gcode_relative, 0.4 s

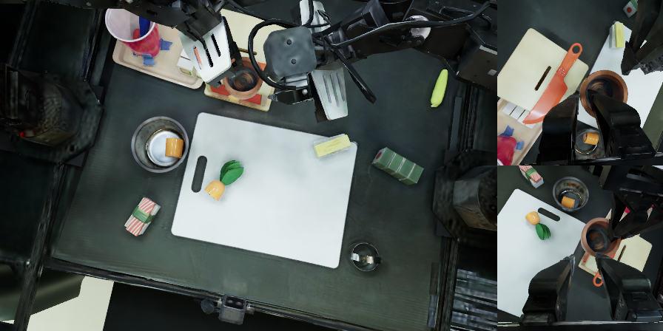R 79 12 235, -14 62 -77, 89 42 17, 26. L 117 75 211, 10 -49 -87, -85 -49 18, 10. Camera -107 12 704, 12 2 -99, 19 -98 0

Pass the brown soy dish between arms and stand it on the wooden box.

T1 G91 G1 X-0.3 Y0.5 Z0.0 A0.1 B0.1 C0.1 S25.2
T2 G91 G1 X0.0 Y0.0 Z0.0 A0.0 B0.0 C0.0 S0.0
